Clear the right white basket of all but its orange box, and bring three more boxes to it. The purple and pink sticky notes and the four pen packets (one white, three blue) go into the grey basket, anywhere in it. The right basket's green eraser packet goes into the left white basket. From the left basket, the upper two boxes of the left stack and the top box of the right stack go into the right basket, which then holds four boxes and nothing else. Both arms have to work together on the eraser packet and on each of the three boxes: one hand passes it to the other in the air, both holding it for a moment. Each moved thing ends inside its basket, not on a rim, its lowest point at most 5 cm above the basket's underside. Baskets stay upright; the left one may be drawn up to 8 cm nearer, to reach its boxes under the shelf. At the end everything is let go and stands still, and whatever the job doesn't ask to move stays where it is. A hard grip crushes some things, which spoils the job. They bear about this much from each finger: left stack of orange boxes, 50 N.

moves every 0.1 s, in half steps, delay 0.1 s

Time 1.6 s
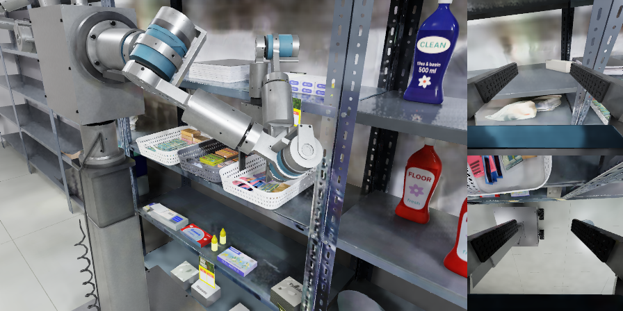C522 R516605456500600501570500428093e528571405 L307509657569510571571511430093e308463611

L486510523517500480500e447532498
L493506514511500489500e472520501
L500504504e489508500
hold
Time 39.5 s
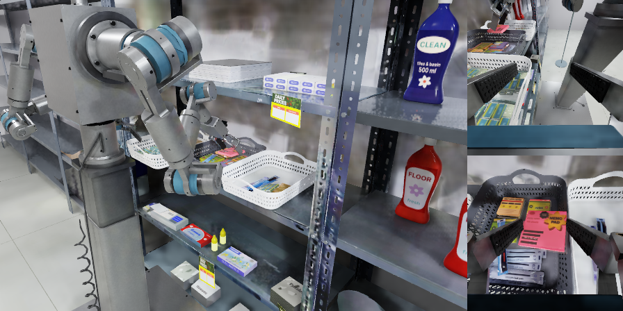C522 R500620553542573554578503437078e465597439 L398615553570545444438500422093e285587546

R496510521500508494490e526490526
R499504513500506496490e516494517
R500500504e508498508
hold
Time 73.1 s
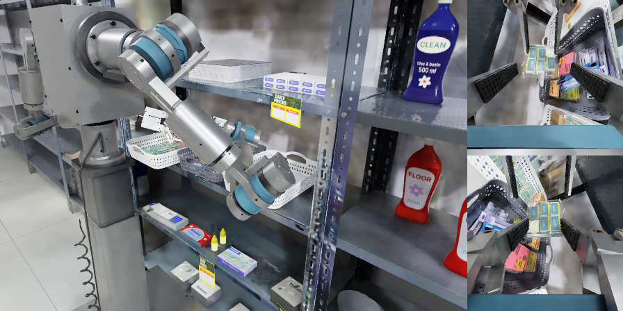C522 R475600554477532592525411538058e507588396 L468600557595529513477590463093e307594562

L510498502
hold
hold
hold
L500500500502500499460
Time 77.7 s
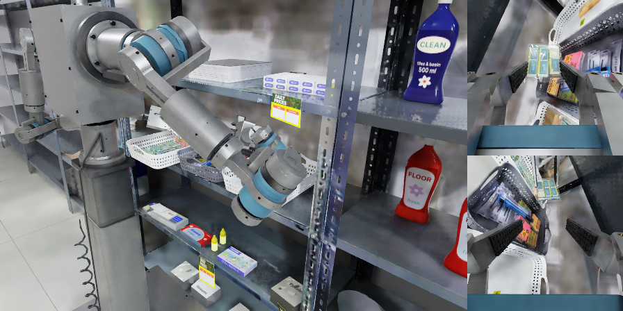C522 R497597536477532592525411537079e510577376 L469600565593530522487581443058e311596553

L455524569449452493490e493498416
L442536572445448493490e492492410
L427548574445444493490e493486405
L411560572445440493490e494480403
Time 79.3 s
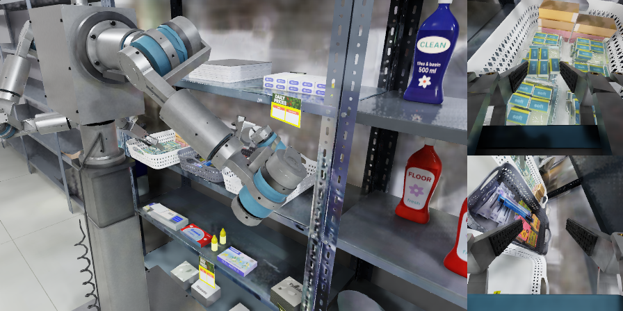C522 R497597536477532592525411537079e510577376 L412633598539566564585500447058e309583502

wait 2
L500500500498500501529
L499500498498500501529
L500500500500500500522e479518542
L500498500500500500505e474524557
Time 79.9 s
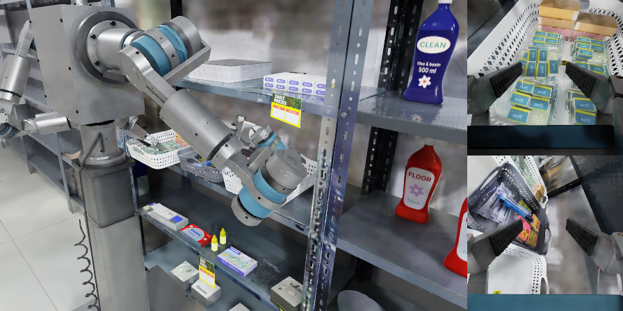C522 R497597536477532592525411537079e510577376 L412634598539567563585500448083e309583503

L499482503
L500470500
L499464498e495518539
L499462498e492522549
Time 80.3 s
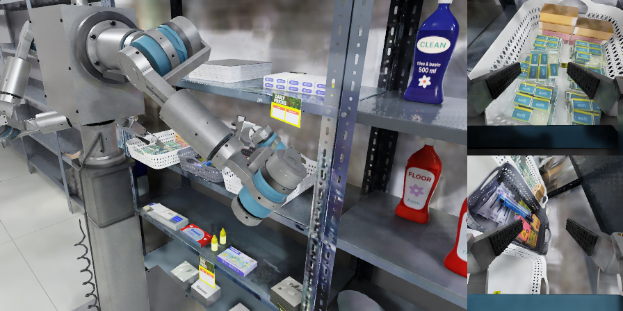C522 R497597536477532592525411537079e510577376 L412630598539567563585500448085e308585508

L498478501
L499496498
hold
hold
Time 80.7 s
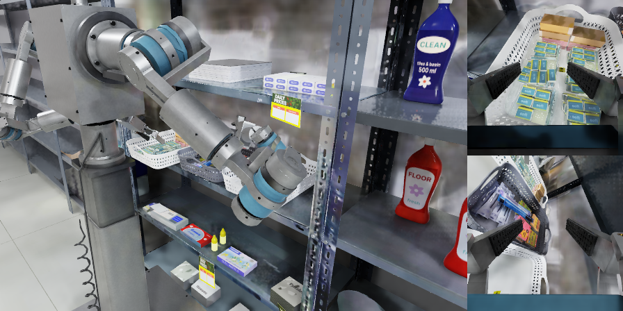C522 R497597536477532592525411537079e510577376 L412626598539567563585500448085e309588512

L505504496e496508521
L519508490e512518534
L539510486498496501500e537528545
L554508484498494501500e561538561
L561502490501490502500e576540577
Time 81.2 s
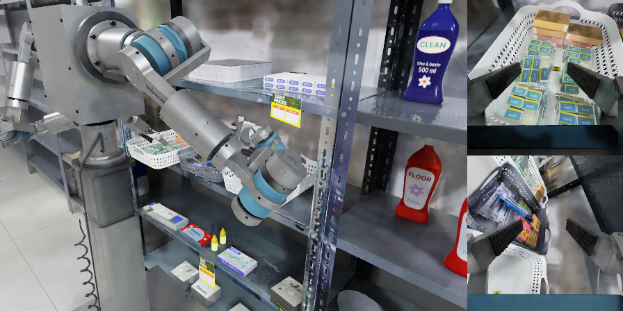C522 R497597536477532592525411537079e510577376 L418628595537568563586500449085e314591518

L560492498508486503500e592538589
L554476514515484505500e600528599
L540458533522480506500e606516603
L525438550529474503500e609504604
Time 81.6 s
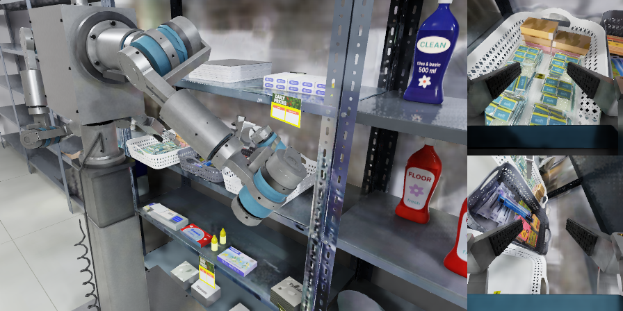C522 R497597536477532592525411537079e510577376 L430625595529565571591504459085e333598534

L512420560537470500500e605490599
L499408565540468496500e595480592
L490402563539470494500e584474582
L484406555536472493500e568472569
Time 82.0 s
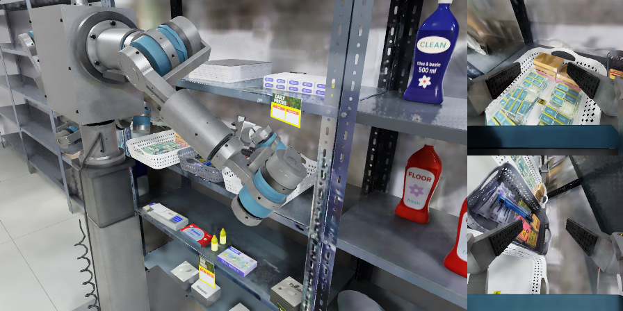C522 R497597536477532592525411537079e510577376 L433609606513545588598510480085e354596552

L481424543530478494500e550474553
L483452527520486496500e528484536
L487478514508492499500e510492519
L489494509
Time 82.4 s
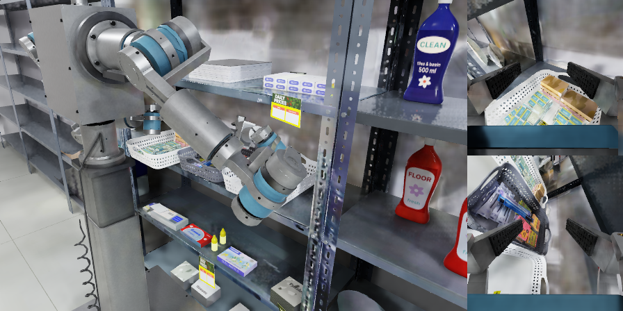C522 R497597536477532592525411537079e510577376 L432597612503530595599509494085e364592560

L488498507
L488498507
L488496507
L488496507
L493498505
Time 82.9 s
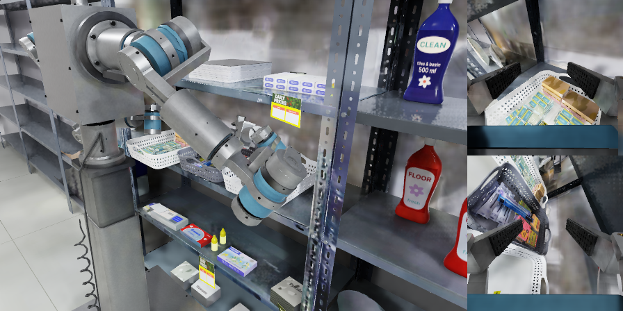C522 R497597536477532592525411537079e510577376 L431596612502530595599509495085e364592560

L497500503
hold
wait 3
L503504501e501500502
L514514503497498499500e512494503
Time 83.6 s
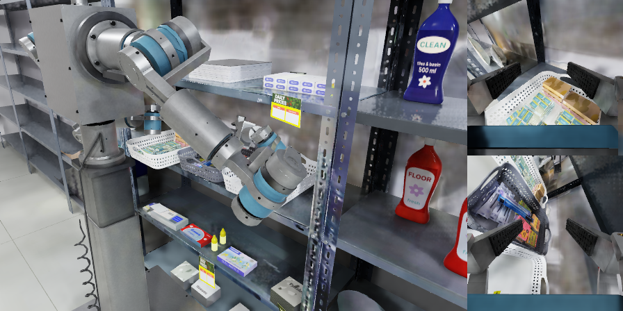C522 R497597536477532592525411537079e510577376 L431596613502529596599509495085e365591561

L526526506496496500500e526486506
L536536509494494500500e541478509
L539544514491490499500e550472511
L534546518490484498500e557466511
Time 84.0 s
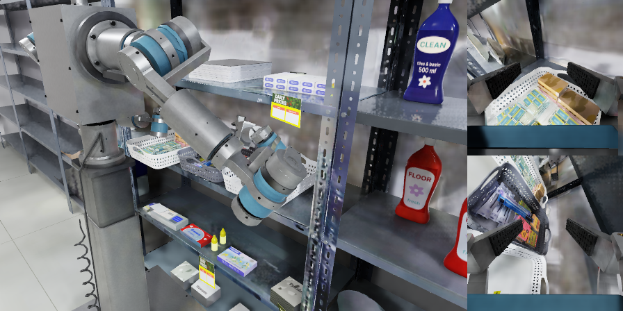C522 R497597536477532592525411537079e510577376 L436603615497533594600508500085e371588563

L526546521490480498500e560460509
L516542523490476498500e560456509
L507536521490474496500e560452507
L497528519491470495500e555452507
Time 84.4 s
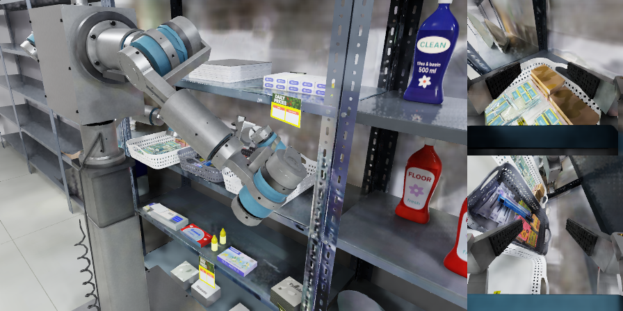C522 R497597536477532592525411537079e510577376 L440613619483540590599506516085e383580564

L488520518493468494500e551452502
L486512513494470492500e542456502
L483506507495474493500e533464501
L486502504496480495500e524472501
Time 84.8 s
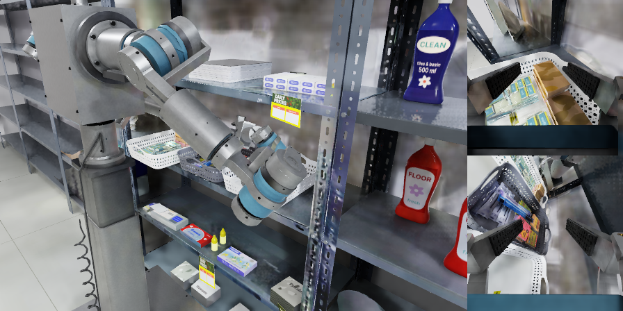C522 R497597536477532592525411537079e510577376 L437617622466545582593502537085e393570565

L493500503498488496500e513484501
Le504494500
hold
hold
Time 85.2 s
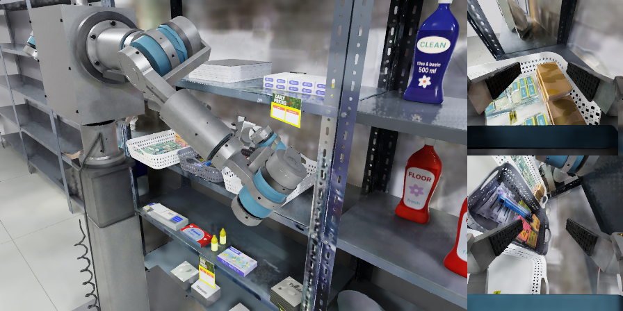C522 R497597536477532592525411537079e510577376 L435617623461547579590501544085e396567565

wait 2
L510518504495502498500e502498504
L530552514487506495500e505490511
L533558516486506493500e505488513
L515528511494502496500e503494507
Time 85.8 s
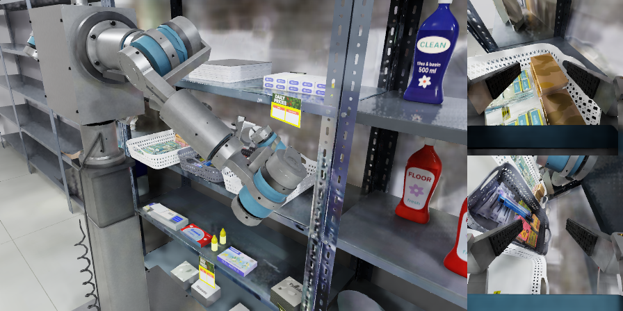C522 R497597536477532592525411537079e510577376 L439624624464552577591501541085e396566566

L503504503
hold
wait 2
L500500500498500501492
L500500500500500500492
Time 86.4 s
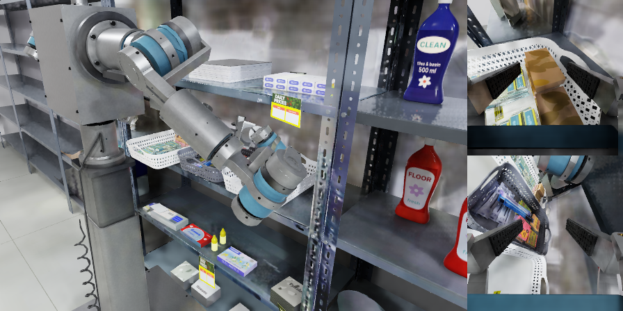C522 R497597536477532592525411537079e510577376 L441626625465554577591501541084e397565566

L500500500500500500485
L500500500500500500485
L500500500500500500485
L498500501500500500485
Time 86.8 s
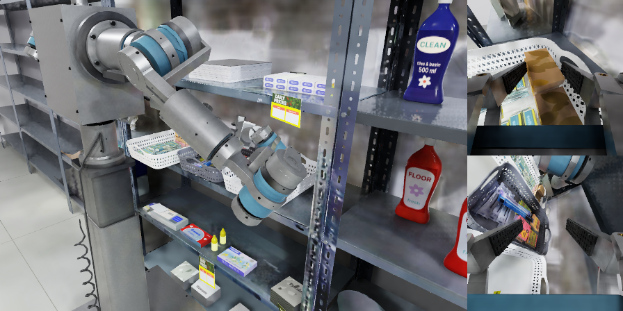C522 R497597536477532592525411537079e510577376 L441625625465554577591501541064e397565567

L498500501500500500485
L500500500500500500485
L500500500500500500485
L499502498500500500485
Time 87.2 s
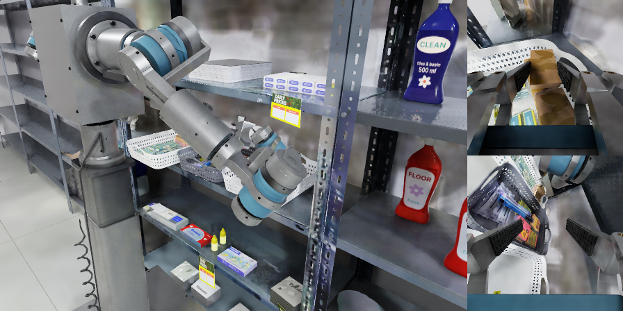C522 R497597536477532592525411537079e510577376 L441625626465554577591500541048e397565567

L500502500500500500486
L500500500500500500492
L500500500500500500492
L500500500500500500492
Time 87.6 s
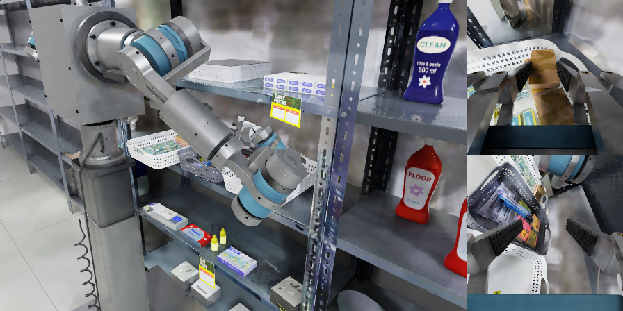C522 R497597536477532592525411537079e510577376 L441625626465554577591500541047e396565567

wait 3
L503490501503506501490e493508505
L505464502509516505490e477524512
L501442502513520505490e465536515
L494450500512514503490e469530513
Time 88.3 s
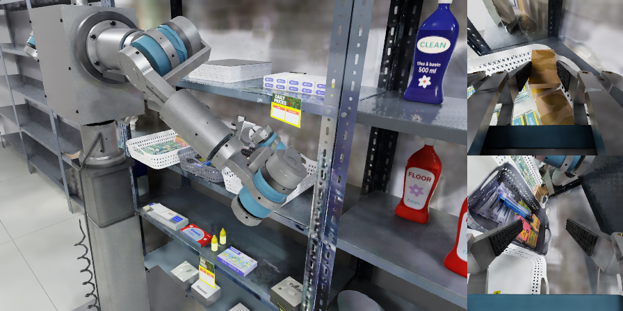C522 R497597536477532592525411537079e510577376 L442620625470550581594501534047e394568568

L494478500507506501490e485514506
L498496501
hold
hold
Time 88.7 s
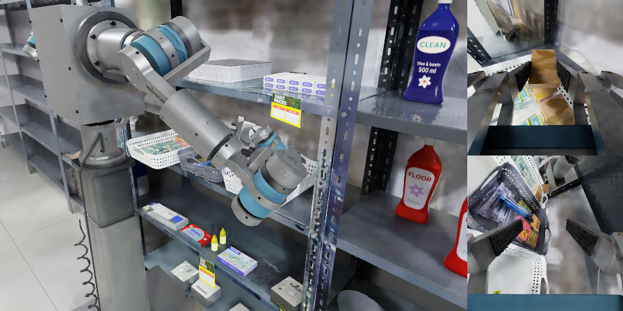C522 R497597536477532592525411537079e510577376 L441616625474547584596500530046e391571570

hold
L504492505503502501490e499500503
L521476515510514502490e495502509
L543454521520530507490e485508517
L564434518530542514490e481510523
L580422503539552520490e476510525
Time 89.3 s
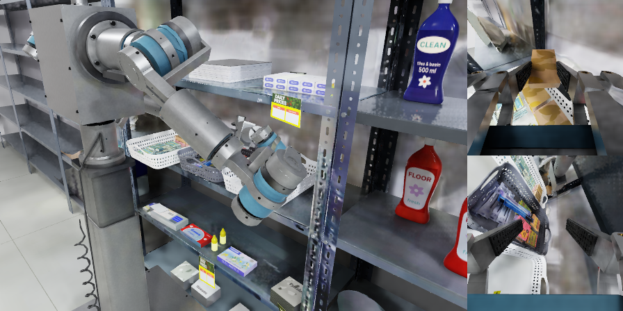C522 R497597536477532592525411537079e510577376 L448608628485536592599503515046e388572572

L592418476546562526490e470514532
L594426441550568531490e463516535
L586444401552572537490e457518538
L569470360557574541490e453518537
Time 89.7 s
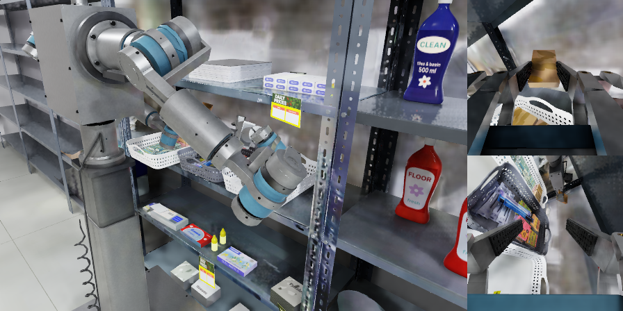C522 R497597536477532592525411537079e510577376 L467592620527504596592527473046e382575579

L542500328555574542490e452518535
L510526309552570541490e449516534
L478544305549566538490e448516531
L450554309543562534490e447514529
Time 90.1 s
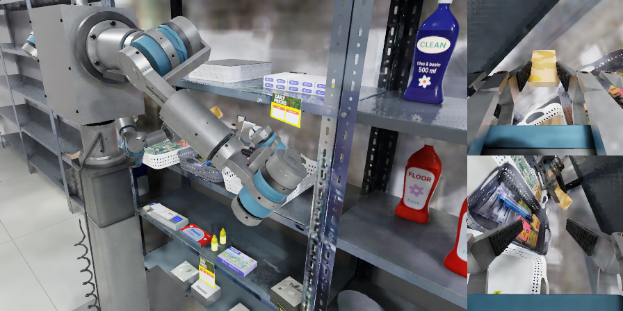C522 R497597536477532592525411537079e510577376 L474593582574487566555568451046e372578586

L427556327537556530490e451512527
L418550352528548525490e455508523
L421538384521538519490e462506518
L436524416514528513490e471506512
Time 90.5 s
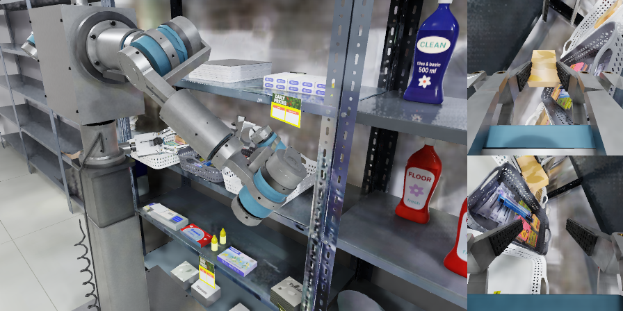C522 R497597536477532592525411537079e510577376 L459605547595493529520588457046e363581591

L461514454507516506490e483504507
L485506485e494502500
L497500497
hold
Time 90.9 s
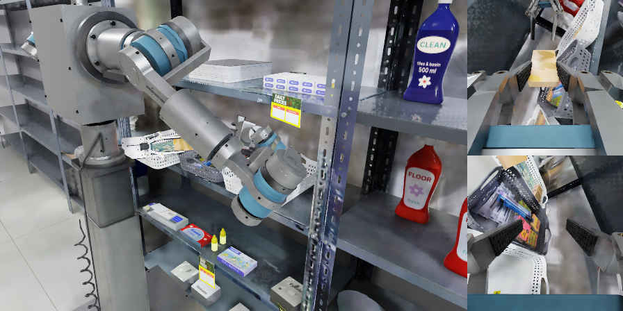C522 R497597536477532592525411537079e510578376 L452607538598496519512591459046e359581593

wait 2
R423508502499480487500e508504518
R288524492500440463500e523514555
R267528479504430457500e525516565
R387514485504464479500e513508536
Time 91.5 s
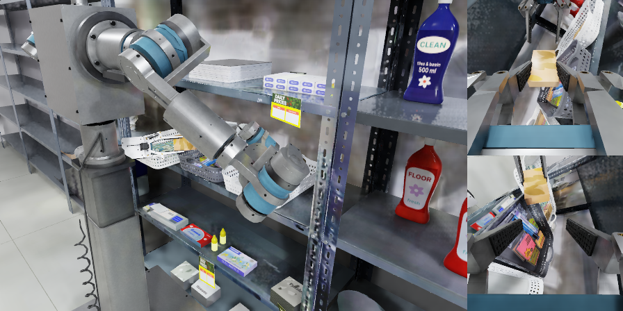C522 R470601534459537583500409541079e512579381 L452607538598496519512591459046e359581593

R479502496500494496500
hold
hold
hold
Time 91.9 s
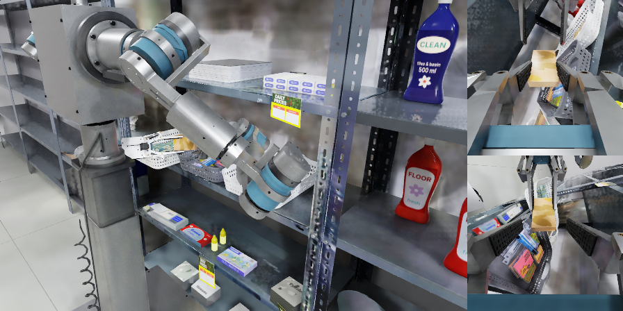C522 R461603532453540579491409540079e514580385 L452607538598496519512591459046e359581593

hold
R490508513e500508515
R468522537e496520541
R461524540501498497500e493522546
R476512521e498512525
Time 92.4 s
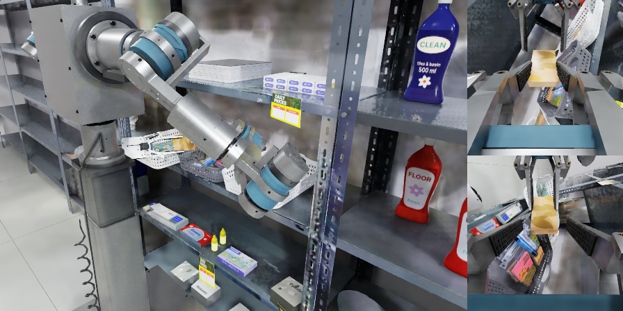C522 R458605537454540579491409540079e513582389 L452607538598496519512591459046e359581593

R493502505
hold
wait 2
R500500500500500500494
R500500500500500500494
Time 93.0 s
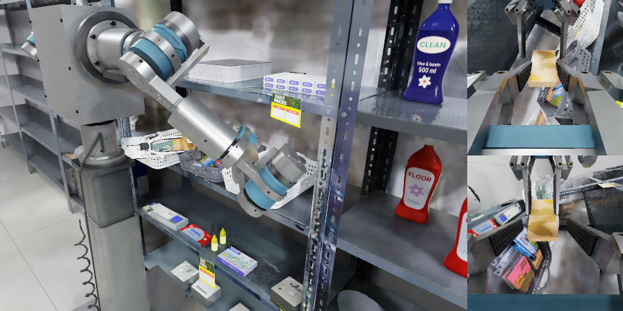C522 R456606539453539579490409539079e513583392 L452607538598496519512591459046e359581593

R500500500500500500487
R500500500500500500487
R500500500500500500487
R500500500500500500487
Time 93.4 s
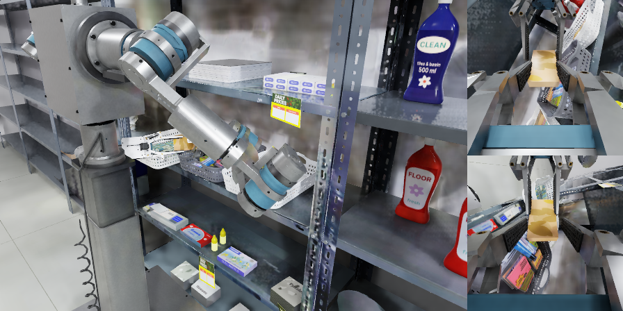C522 R456606539453539579490409539062e513583392 L452607538598496519512591459046e359581593

R500500500500500500487
R500500500500500500487
R500500500500500500487
R500500500500500500494
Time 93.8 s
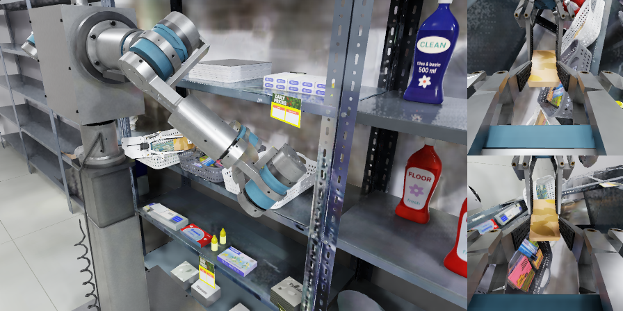C522 R456606539454540579490409540051e513583392 L452607539598496519512591460046e359581593

R500500500500500500494
R500500500500500500494
R500500500500500500504
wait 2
L500500500500500500540
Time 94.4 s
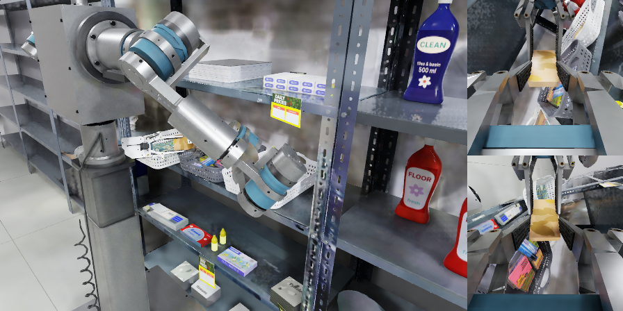C522 R456606539454540579490409540051e513583392 L452607539598496519512591460046e359581593

L500500500501500502540
L500500500500500500532
L500500500500500500512
hold
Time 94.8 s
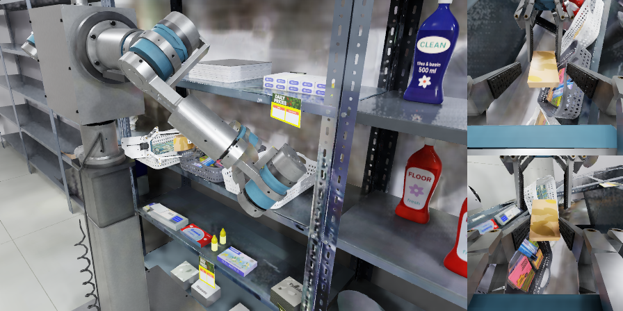C522 R456606539454540579490409540051e513583392 L452607538598496519512591460084e359581593

hold
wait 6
L479498496e490506498
L439494489e472514495
L430494488e467516494
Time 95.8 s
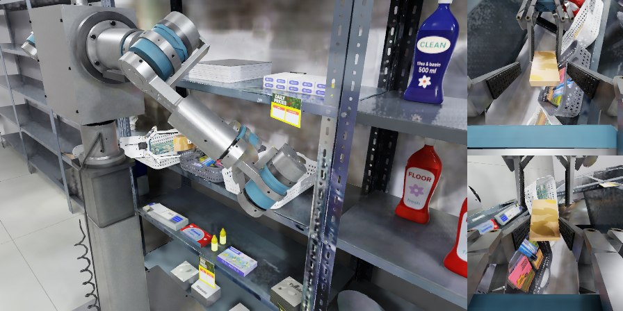C522 R456606539454540579490409540051e513583392 L449606538598496519512591460084e358582593

L465498493e482510494
L492500497
hold
hold
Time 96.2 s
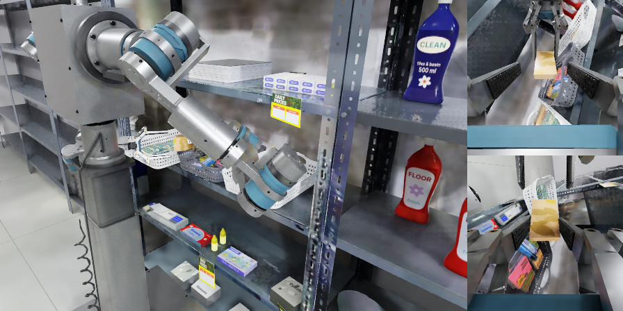C522 R456606539454540579490409540051e513583392 L442606536598497519511591459084e354584592

hold
R502498504e498502501
R502494510502504504500e493506505
R504488520500508506500e487512510
R505482528499510507500e479520517
R509474537499514509500e471524523
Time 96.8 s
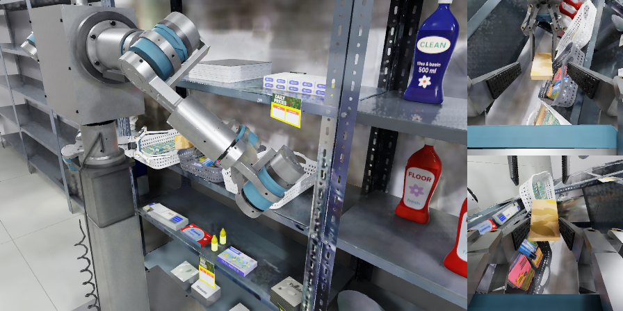C522 R457604541456538581494409540051e511585393 L442606536598497519511591459084e354584592

R517470545501518513500e465528526
R528466551501522517500e458530529
R538464554499528522500e449532533
R547464554499532524500e440534534
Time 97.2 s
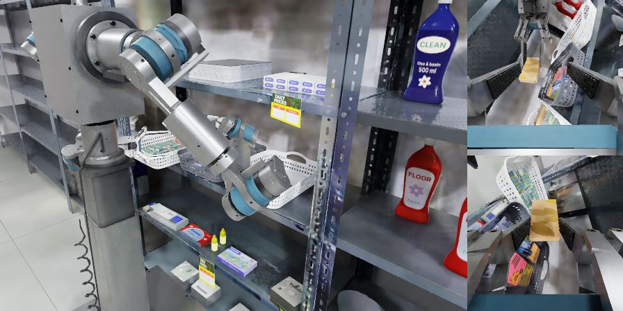C522 R462598551464534587511409540051e503590399 L442606536598497519511591459084e354584592

R561466552498536527500e434532534
R577470548496540532500e429530537
R592478539498544536500e424526536
R604490530497548538500e419522534
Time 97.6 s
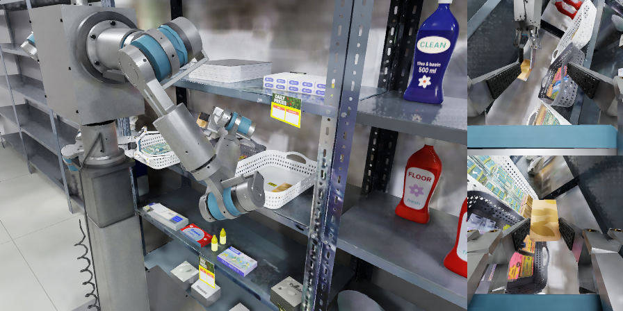C522 R477591562483530594542416534051e489597406 L442606536598497519511591459084e354584592

R615504516495550544500e415518536
R622518501493552546500e414514534
R623538483494554548500e414508532
R620556467492556549500e414504528
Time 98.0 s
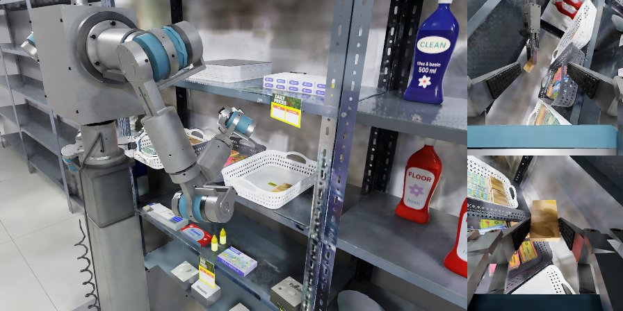C522 R503593564509532594577437514050e472600414 L442606536598497519511591459084e354584592

R613574450491556550504e418498528
R601586436492554547500e421494525
R585596425491552545500e424490521
R569602417492550543500e431488521
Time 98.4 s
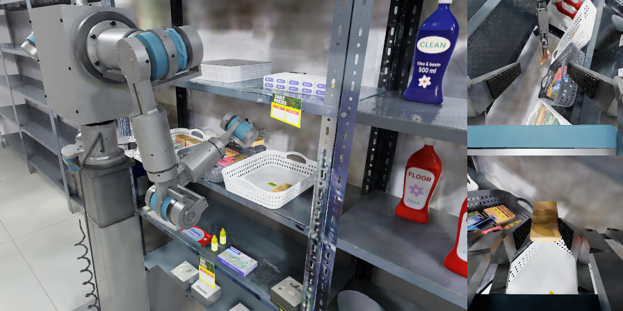C522 R527608552532545583593469481049e456600419 L442606536598497519511591459084e354584592

R553600415492546538500e438486518
R536594415491540534500e447486518
R522584423491534530500e457488516
R512568436493528525500e465488510
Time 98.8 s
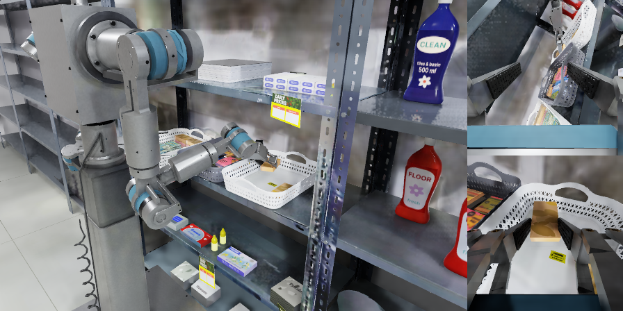C522 R537629535542560568587492452049e444598423 L442606536598497519511591459084e354584592

R506550452496522517500e474492506
R503530471497512508500e484494503
R500512489e494498502
hold
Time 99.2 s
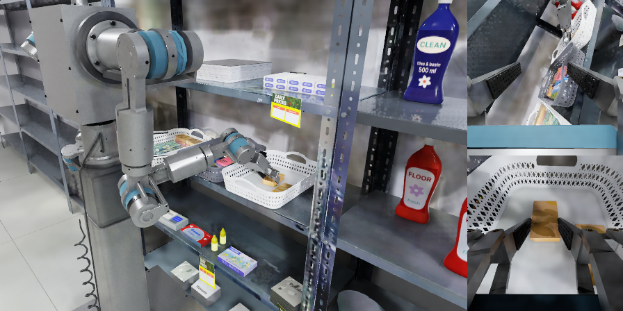C522 R539638526544566560581500441049e439596424 L442606536598497519511591459084e354584592

hold
hold
hold
R500500500500500500532
R500500500500500500532
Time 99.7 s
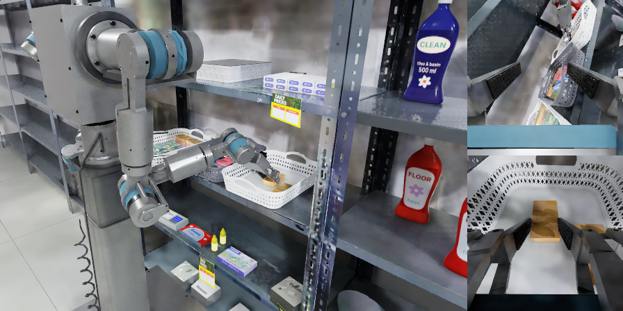C522 R539638526544567560581499441053e439596424 L442606536598497519511591459084e354584592

R500498500500500500523e522510480
R500498500500500500506e528512473
R501476497
R500454500
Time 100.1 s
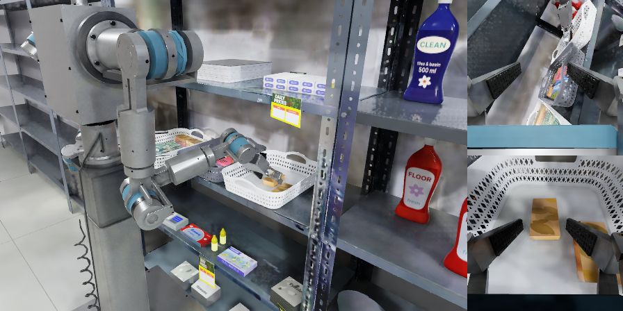C522 R538638525544567560581499441079e442597422 L442606536598497519511591459084e354584592

R501430502
R501414502e548510510
R501422502e554512505
R502438499
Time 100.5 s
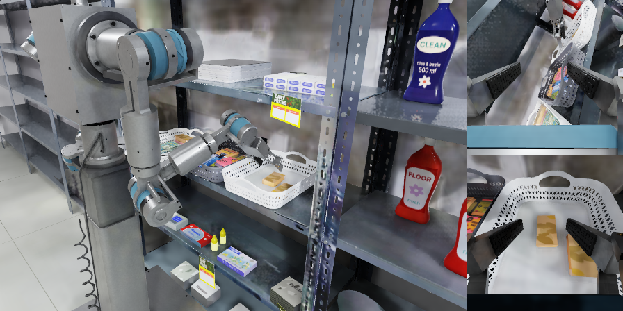C522 R538623526544567560581500441079e445597426 L442606536598497519511591459084e354584592

R499468498
R500490500
hold
hold
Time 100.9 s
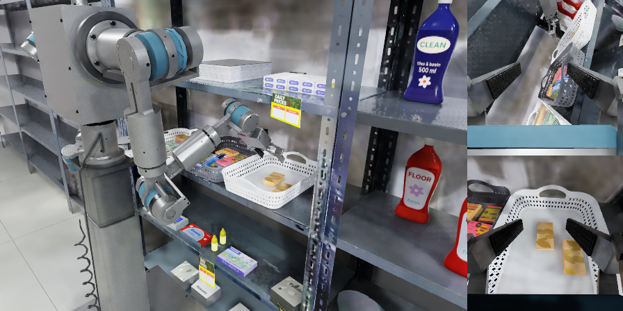C522 R539616526544567560581499441079e449598428 L442606536598497519511591459084e354584592

hold
L505500507499498498500e502500499
L517500521495494498500e507498497
L534502544490486498500e516496496
L550500566485478495500e524494494
